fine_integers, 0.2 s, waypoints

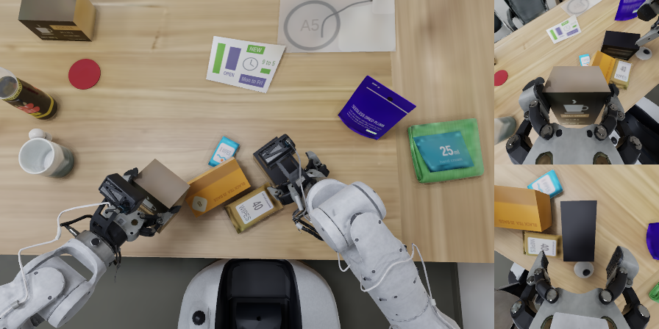R 420 -74 112, 40 30 -86, 60 -80 0, 113. L 375 206 189, 70 -48 -52, -61 -79 -8, 101. Camera 314 -8 866, 17 4 -98, 1 -100 -4
42023,-7400,11156,-27344,-9127,-7385,11322,37459,20595,18874,23931,-8757,13785,10070

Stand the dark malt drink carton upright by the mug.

42089,-7431,11066,-27364,-9170,-7336,11200,36777,24199,17516,23100,-7860,15151,7377
